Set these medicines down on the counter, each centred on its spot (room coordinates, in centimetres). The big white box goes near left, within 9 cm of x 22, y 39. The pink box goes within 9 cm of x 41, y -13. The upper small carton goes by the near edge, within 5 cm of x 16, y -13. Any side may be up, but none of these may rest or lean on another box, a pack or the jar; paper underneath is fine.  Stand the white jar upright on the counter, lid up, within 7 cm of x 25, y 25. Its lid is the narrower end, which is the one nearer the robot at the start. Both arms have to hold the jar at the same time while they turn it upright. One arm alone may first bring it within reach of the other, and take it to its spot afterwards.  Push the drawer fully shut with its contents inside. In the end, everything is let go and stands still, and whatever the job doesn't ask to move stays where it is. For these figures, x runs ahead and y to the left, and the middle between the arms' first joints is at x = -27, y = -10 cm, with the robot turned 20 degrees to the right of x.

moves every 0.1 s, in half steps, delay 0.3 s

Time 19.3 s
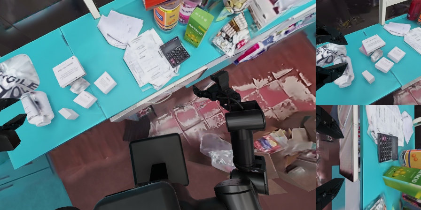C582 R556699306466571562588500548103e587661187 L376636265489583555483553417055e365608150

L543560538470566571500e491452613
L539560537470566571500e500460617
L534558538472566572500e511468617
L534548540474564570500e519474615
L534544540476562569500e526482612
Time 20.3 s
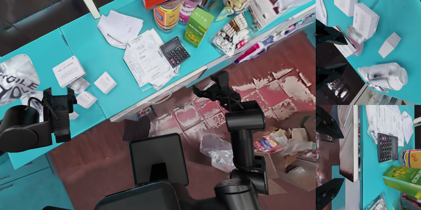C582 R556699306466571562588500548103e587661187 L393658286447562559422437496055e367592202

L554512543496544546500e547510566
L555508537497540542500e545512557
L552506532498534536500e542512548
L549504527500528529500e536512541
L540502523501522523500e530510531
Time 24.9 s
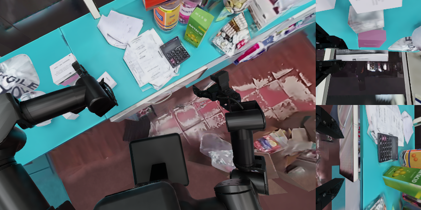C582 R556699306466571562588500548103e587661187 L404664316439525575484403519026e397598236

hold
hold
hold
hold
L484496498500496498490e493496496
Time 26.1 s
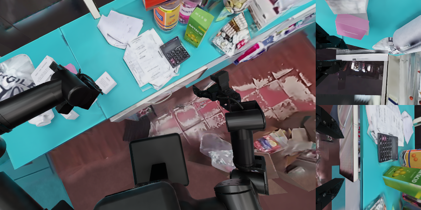C582 R556699306466571562588500548103e587661187 L373655309419529551465406499026e386590226

L285468325555392447490e421490368
L317490309560390444490e431508358
L355518306561390440490e446526357
L392542314561394438490e461544362
L429560332559398439490e475558373
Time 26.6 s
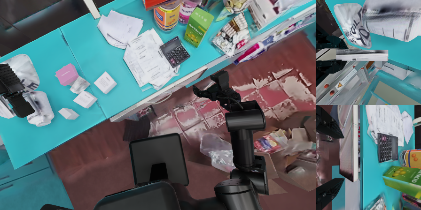C582 R556699306466571562588500548103e587661187 L319647270422562491463443426026e367587199

L461574356554406440490e488566387
L483580382550416443490e499568403
L498582401540428450490e507568422
L509570432534442456490e511566441
L515546469530458468490e511550461
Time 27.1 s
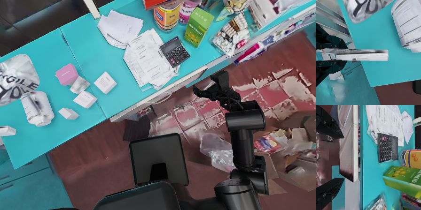C582 R556699306466571562588500548103e587661187 L303663231483598488528493404026e361599170

L510526484517476481490e507530477
L504510493506490493490e504512493
hold
hold
hold
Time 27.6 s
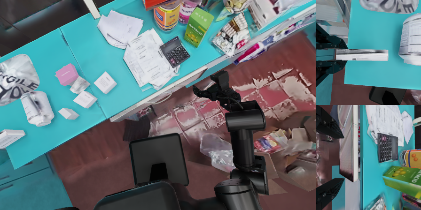C582 R556699306466571562588500548103e587661187 L306674221508600505556500417026e362609159

hold
L500512502e500500500
L500532502e500502502
L499538496e500502502
L499520496e500500502
L498506500
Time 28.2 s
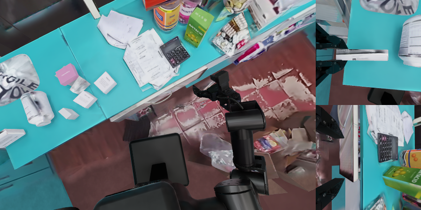C582 R556699306466571562588500548103e587661187 L306677222508599506557500417026e362610159

L498506498
L498506498
L500506498
L500506498
L498506498
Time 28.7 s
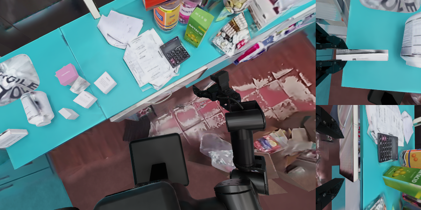C582 R556699306466571562588500548103e587661187 L306678222509599506556500417025e362610160

L499506496
L499506496
L499506496
L499506496
L499506496
L498506498
L499506496
L499506496500500500540
L499506496500500500540
L499502496500500500540
L500496498500500500540
L500488500500500500533
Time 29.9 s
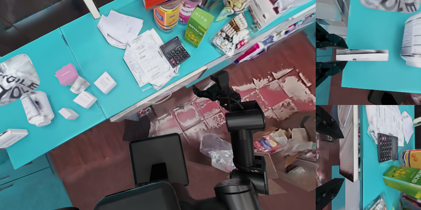C582 R556699306466571562588500548103e587661187 L306679222509599506556500417052e362610160

L500482502500500500522
L500480502500500500510
L501478504
L501478506
L499478504
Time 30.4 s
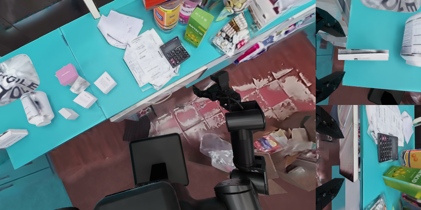C582 R556699306466571562588500548103e587661187 L306677221509599506557499418096e362610159

L499486504e499488496
L499492504e499488496
hold
hold
L501496504
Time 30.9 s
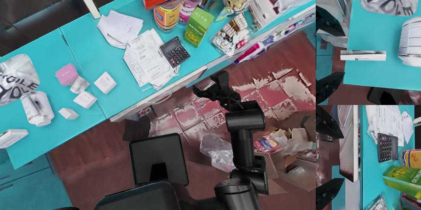C582 R556699306466571562588500548103e587661187 L305673221509599506557500418097e362609159

L501496506
L501498504
hold
hold
hold
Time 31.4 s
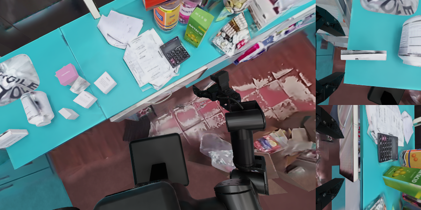C582 R556699306466571562588500548103e587661187 L305673221509599506557500418097e362607160

hold
L502492511502500500500e500496500
L504474544508500500500e495482511
L512450591516502500500e491462531
L530436634521504499500e491450549
L559440667522506495500e493448570
L600458695521508486500e498454590
L642484706517510477500e505468606
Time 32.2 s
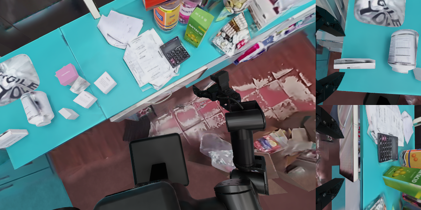C582 R556699306466571562588500548103e587661187 L308666235510598516557508418097e361603164

L675512697512512472500e513488614
L701544674508510465500e520508611
L707564637500508461500e527524600
L691568598496506464500e528532584
L653560565494502470500e525532561
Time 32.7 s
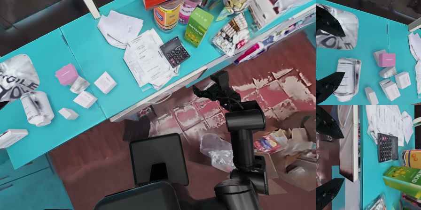C582 R556699306466571562588500548103e587661187 L341657286530589535555514418097e362595186

L595542532494502480500e516524536
L539520509497502493500e507512516
L504506501
hold
L496500499
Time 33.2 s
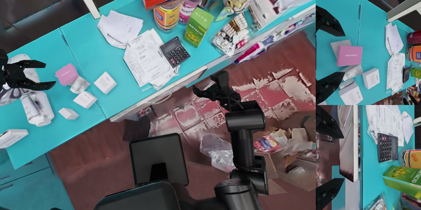C582 R556699306466571562588500548103e587661187 L378669306552579533554499416097e367601203

L496500499
L496500499
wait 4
L516528510e506510512
L550580524e516528528
L569598522e521536533
L546564504e514524520
L515522499
hold
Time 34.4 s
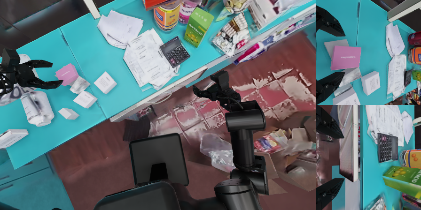C582 R556699306466571562588500548103e587661187 L385681310552579534555500416097e369604206

L506500501
L506500501
L506500501
L506500501
L504500501
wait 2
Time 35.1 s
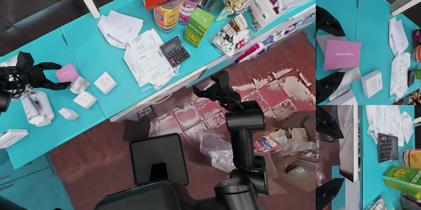C582 R556699306466571562588500548103e587661187 L386683309552579533555499416097e370606207

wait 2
L500500500500498500492
L500498500500498500492
L498498500498500500484
L496498499500498500484
L498498502500498500484
L500498498500500500484
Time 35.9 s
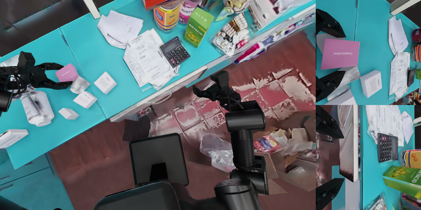C582 R556699306466571562588500548103e587661187 L387683309552579532555498416088e370606208

L498498502500500500484
L498500500500500500486
L498500502500500500487
L502500500500500500492
L502502500500500500492
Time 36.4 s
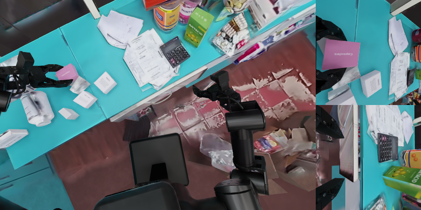C582 R556699306466571562588500548103e587661187 L386683309552579533555498417071e370606207

L502454502500500500492e495482495
L500368502e485448482
L499336506e485438476
L497394512508500500490e491464486
L497468503
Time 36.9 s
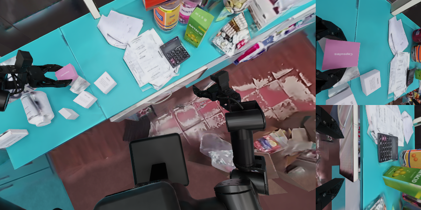C582 R556699306466571562588500548103e587661187 L387674308552580530555496417071e369604207

L497500497
hold
hold
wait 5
L508504512e504502509
L526518539502494500490e513510525
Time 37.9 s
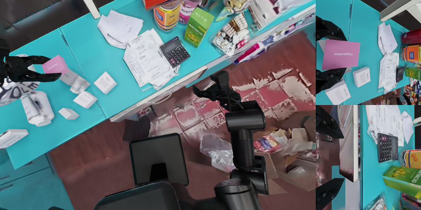C582 R556699306466571562588500548103e587661187 L386661309552579533555499417071e369598205

L558538570504486501490e525524545
L588560585504482499490e536538559
L608578586503482497490e547550564
L613592570499482496490e552558561
L609592551497482495490e552560551
L592578529495484495490e543552536
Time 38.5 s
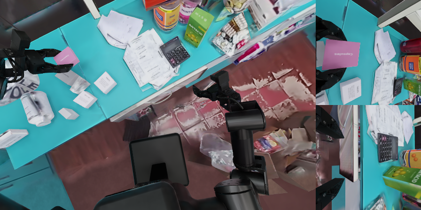C582 R556699306466571562588500548103e587661187 L399671327545577544567503426071e374604214

L563552512495492495490e530534523
L530524505e514516511
L508506502
hold
hold
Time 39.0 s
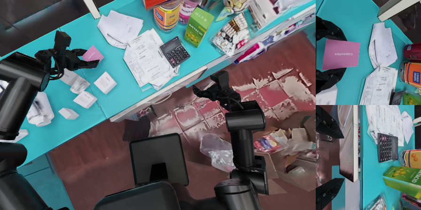C582 R556699306466571562588500548103e587661187 L416686334542577547574500433071e383613223

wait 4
L502514500e504506501
L502538500e509518504
L498548498e510522502
L499534496e506512501
L498512498
hold
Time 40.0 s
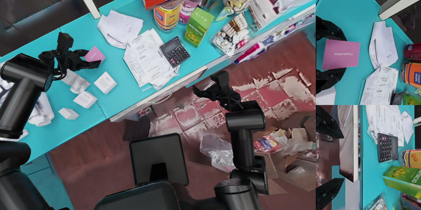C582 R556699306466571562588500548103e587661187 L417690335543577547574500433071e384615223

hold
hold
L498500500500500500526
L498500500500500500526
L498498500500498500522
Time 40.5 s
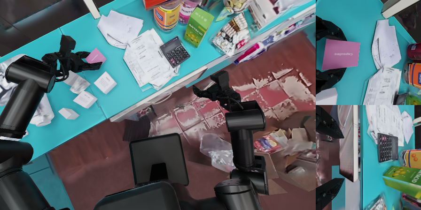C582 R556699306466571562588500548103e587661187 L417692335543577547574499433071e385617223

L497494497500498500509
L497486495
L493478496
L493476496
L491476494
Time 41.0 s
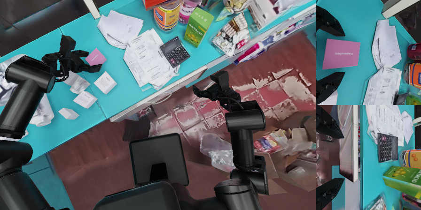C582 R556699306466571562588500548103e587661187 L417692334542577547575499434097e384616223

L493476494
L493474494
L493474494
L491474496
L491476494
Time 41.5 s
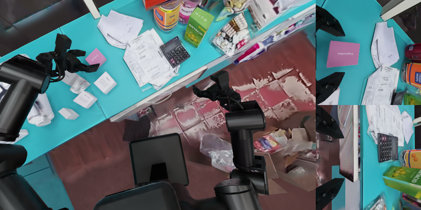C582 R556699306466571562588500548103e587661187 L415687333542577547575499434097e382614221

L493476494
L495484497
L498492500
hold
hold
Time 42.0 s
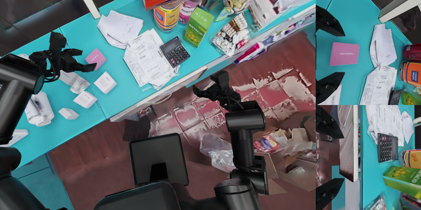C582 R556699306466571562588500548103e587661187 L413682331542577547575500434097e379612219

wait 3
L502494500502504500500e500498500
L511482498506514501500e497496497
L520466494512528503500e492494492
L530454484516540503500e487492487
L535450465517550508500e484490482
L534456440516560512500e481488477
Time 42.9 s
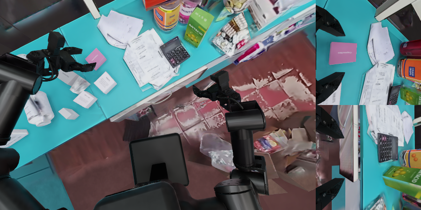C582 R556699306466571562588500548103e587661187 L416678331546576546569502428097e378611218

L526466413512570519500e479488475
L508484391506574526500e479486473
L490498379501574531500e479486473
L465512373498570538500e481488473
L446516377495566542500e481490473
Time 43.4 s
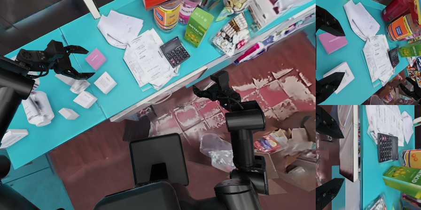C582 R556699306466571562588500548103e587661187 L424668315559577525519517403097e374608213

L432518391491558539500e485490476
L429516412492546535500e488492481
L438510437493534529500e489494483
L463504463496520518500e494496490
L485502486498506508500e497498495
